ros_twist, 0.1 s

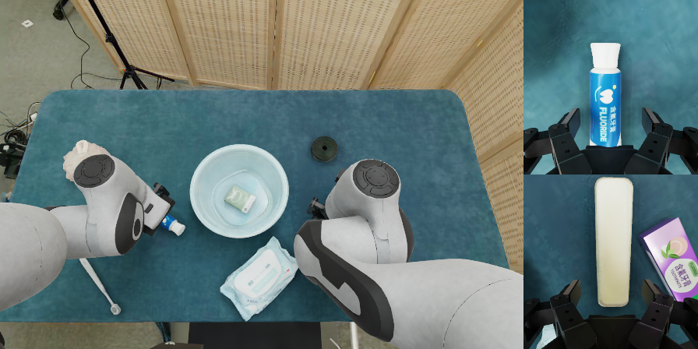R 414 -174 93, 0 0 -100, -44 -90 0, 70. L 422 289 38, 0 0 -100, -89 45 0, 70. Camera 240 -12 856, 36 2 -93, 6 -100 0

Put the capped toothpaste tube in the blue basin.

right_twist: {linear: {x: 0.000, y: 0.000, z: 0.000}, angular: {x: 0.00, y: 0.00, z: 0.00}}
right_gripper: {position: 0.070}
left_twist: {linear: {x: -0.002, y: 0.002, z: 0.005}, angular: {x: 0.00, y: 0.00, z: 0.00}}
left_gripper: {position: 0.070}
